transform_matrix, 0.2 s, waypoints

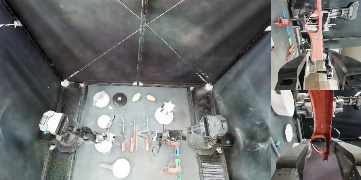R 1 -2 172, 0 100 -1, 0 1 100, 38. L -37 59 176, 0 -100 0, -1 0 100, 37. Camera -206 45 1264, 42 -2 -91, 2 -100 3
right matrix: -1.000 -0.005 -0.002 0.001 -0.003 0.007 1.000 -0.002 -0.005 1.000 -0.007 0.172; gripper: 0.038
left matrix: 1.000 -0.015 0.005 -0.037 0.005 -0.001 -1.000 0.059 0.015 1.000 -0.001 0.176; gripper: 0.037

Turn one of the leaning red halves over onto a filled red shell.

right matrix: -1.000 -0.006 -0.003 0.001 -0.003 0.008 1.000 -0.002 -0.006 1.000 -0.008 0.172; gripper: 0.031
left matrix: 1.000 -0.014 0.008 -0.037 0.008 -0.016 -1.000 0.038 0.014 1.000 -0.016 0.177; gripper: 0.038
